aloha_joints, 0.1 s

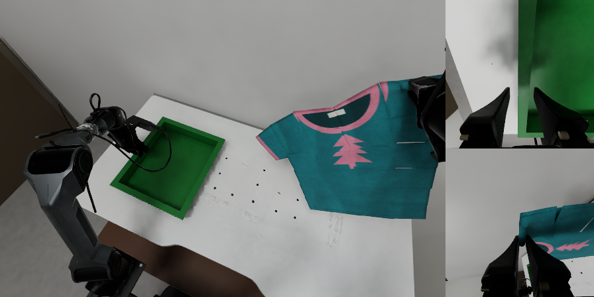R joints 18 100 -138 -5 62 67, 435 -181 560, 92 23 -33, -18 -50 -85, 12. L joints 28 117 -81 -1 55 29, 360 485 69, 3 1 -100, -3 -100 -1, 45. Camera 84 0 788, 49 21 -84, 38 -92 0
[0.492, 2.038, -1.422, -0.025, 0.965, 0.513, 0.45, 0.320, 1.740, -2.413, -0.080, 1.086, 1.161, 0.12]

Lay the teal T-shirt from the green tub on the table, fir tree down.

[0.486, 2.018, -1.427, -0.015, 1.005, 0.509, 0.45, 0.320, 1.740, -2.413, -0.080, 1.086, 1.161, 0.00]
